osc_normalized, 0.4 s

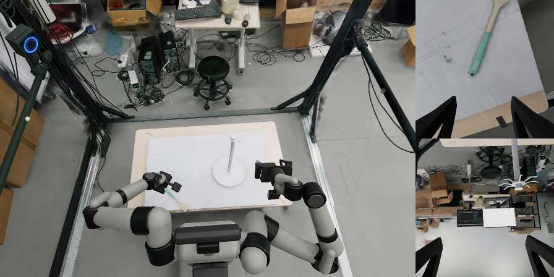R 277 -255 562, 79 -1 -61, 2 100 1, 88. L 350 231 147, -1 0 -100, -90 44 1, 56. Camera -101 -8 1449, 49 -1 -87, -6 -100 -2

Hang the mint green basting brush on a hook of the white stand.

[0.000, 0.000, 0.000, 0.000, 0.000, 0.000, -0.96, 0.105, 0.081, -0.437, 0.003, -0.009, -0.367, 0.06]
